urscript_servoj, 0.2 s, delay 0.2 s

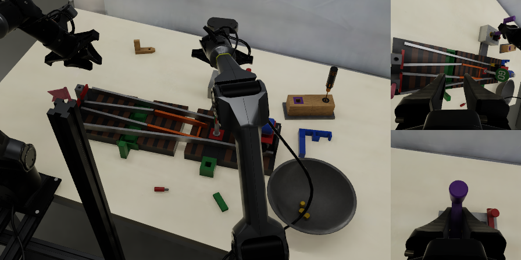R joints 28 135 -110 -23 35 36, 534 -15 100, 61 10 -79, 18 -98 2, 14. L joints 13 76 -54 -37 60 9, 292 247 207, 40 -43 -81, 28 -78 56, 28. Camera -360 -317 960, 57 25 -78, 40 -92 0
servoj([0.4921, 2.3585, -1.9210, -0.3950, 0.6160, 0.6339]) # right
rq_move(219) # right
servoj([0.2209, 1.3344, -0.9338, -0.6495, 1.0480, 0.1487]) # left
rq_move(183) # left

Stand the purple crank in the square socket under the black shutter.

servoj([0.4910, 2.3673, -1.9193, -0.3884, 0.6242, 0.6408]) # right
rq_move(255) # right
